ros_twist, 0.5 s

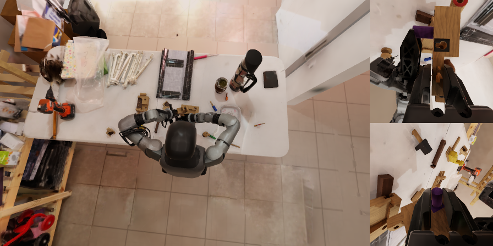R 216 66 90, -5 85 -53, -34 48 81, 16. L 245 67 146, 38 -47 -80, 90 39 20, 14. Camera -8 -13 1044, 21 3 -98, 12 -99 -1

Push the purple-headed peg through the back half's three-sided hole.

right_twist: {linear: {x: -0.001, y: 0.000, z: -0.001}, angular: {x: 0.00, y: 0.00, z: 0.00}}
right_gripper: {position: 0.004}
left_twist: {linear: {x: 0.003, y: 0.003, z: 0.001}, angular: {x: 0.02, y: -0.02, z: 0.01}}
left_gripper: {position: 0.000}
